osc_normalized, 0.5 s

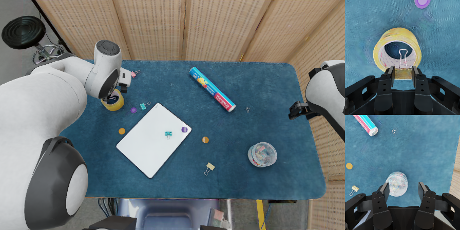R 513 -402 291, 0 0 -100, 13 -99 0, 50. L 613 341 99, -4 31 -95, -99 -11 0, 29. Camera 245 5 861, 37 3 -93, 10 -99 1

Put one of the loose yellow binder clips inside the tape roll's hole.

[0.000, 0.000, 0.000, 0.000, 0.000, 0.000, -0.18, 0.011, 0.005, -0.002, 0.000, 0.000, 0.000, 0.99]
